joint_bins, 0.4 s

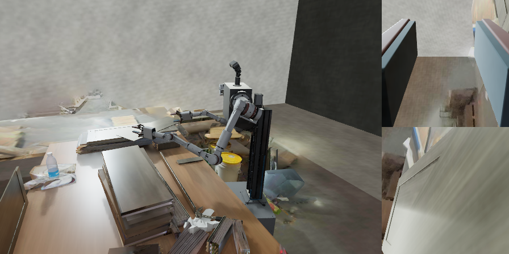R joints 86 -115 -82 -120 -19 32 61, 585 -324 215, 94 -27 -22, -30 -31 -90, 77. L joints -116 -76 125 -91 -15 15 79, 854 164 287, 84 -55 0, 0 0 -100, 31. Torso joints 629. Base. Head 0 35. Camera 497 1944 949, -4 -94 -34, -100 4 0

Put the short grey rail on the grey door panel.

198 160 117 137 124 233 80 255 130 141 98 100 136 161 116 103 128 128 128 128 128 128
